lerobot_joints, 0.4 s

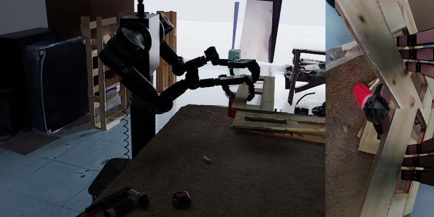R joints 135 -98 -130 -74 -44 37 52, 675 -50 241, 45 81 -38, 83 -54 -16, 54, tips -43 85 161, -14 161 186, -26 177 156, -26 188 122. L joints 51 74 93 74 93 40 68, 711 315 240, 2 -92 -39, -98 -9 16, 57, tips -33 -92 162, -8 -172 181, -28 -181 147, -31 -191 114. Torso joints 27. Base. Camera 618 -2180 919, -18 92 -34, 98 20 0
{"right_j1.pos": 135.5, "right_j2.pos": -97.9, "right_j3.pos": -130.4, "right_j4.pos": -74.2, "right_j5.pos": -43.7, "right_j6.pos": 36.9, "right_j7.pos": 52.4, "right_grip.pos": 46, "right_thumb_x.pos": -43.5, "right_thumb_y.pos": 84.6, "right_thumb_z.pos": 160.7, "right_index_x.pos": -13.7, "right_index_y.pos": 160.7, "right_index_z.pos": 185.7, "right_middle_x.pos": -25.7, "right_middle_y.pos": 177.0, "right_middle_z.pos": 156.2, "right_ring_x.pos": -25.6, "right_ring_y.pos": 188.1, "right_ring_z.pos": 122.1, "left_j1.pos": 50.7, "left_j2.pos": 73.9, "left_j3.pos": 92.6, "left_j4.pos": 74.1, "left_j5.pos": 92.9, "left_j6.pos": 40.2, "left_j7.pos": 68.0, "left_grip.pos": 46, "left_thumb_x.pos": -33.4, "left_thumb_y.pos": -92.4, "left_thumb_z.pos": 162.1, "left_index_x.pos": -8.0, "left_index_y.pos": -172.3, "left_index_z.pos": 180.8, "left_middle_x.pos": -27.9, "left_middle_y.pos": -180.5, "left_middle_z.pos": 146.6, "left_ring_x.pos": -31.3, "left_ring_y.pos": -191.5, "left_ring_z.pos": 113.6, "t1.pos": 26.9, "forward.pos": 0.0, "left.pos": 0.0, "turn_left.pos": 0.0}

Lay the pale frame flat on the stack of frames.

{"right_j1.pos": 135.5, "right_j2.pos": -97.9, "right_j3.pos": -130.4, "right_j4.pos": -74.2, "right_j5.pos": -43.7, "right_j6.pos": 36.9, "right_j7.pos": 52.4, "right_grip.pos": 44, "right_thumb_x.pos": -43.1, "right_thumb_y.pos": 84.8, "right_thumb_z.pos": 160.6, "right_index_x.pos": -13.8, "right_index_y.pos": 161.6, "right_index_z.pos": 186.5, "right_middle_x.pos": -25.2, "right_middle_y.pos": 177.4, "right_middle_z.pos": 156.5, "right_ring_x.pos": -25.7, "right_ring_y.pos": 188.4, "right_ring_z.pos": 122.4, "left_j1.pos": 50.7, "left_j2.pos": 73.9, "left_j3.pos": 92.6, "left_j4.pos": 74.0, "left_j5.pos": 92.9, "left_j6.pos": 40.2, "left_j7.pos": 68.0, "left_grip.pos": 46, "left_thumb_x.pos": -33.0, "left_thumb_y.pos": -92.5, "left_thumb_z.pos": 162.3, "left_index_x.pos": -7.1, "left_index_y.pos": -172.7, "left_index_z.pos": 181.0, "left_middle_x.pos": -27.2, "left_middle_y.pos": -181.0, "left_middle_z.pos": 146.8, "left_ring_x.pos": -31.2, "left_ring_y.pos": -191.4, "left_ring_z.pos": 113.6, "t1.pos": 26.9, "forward.pos": 11.9, "left.pos": 17.2, "turn_left.pos": -0.3}
